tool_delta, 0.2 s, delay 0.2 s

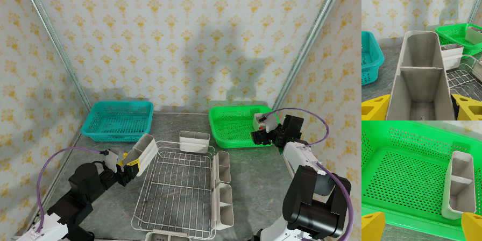R 373 633 543, -11 57 81, 95 -17 25, 73. L -188 592 369, 54 20 82, 84 -13 -52, 51. Camera 810, 0 72 70, 100 0 0

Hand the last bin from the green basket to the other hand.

R503555543483497513501 L491461500529513486460
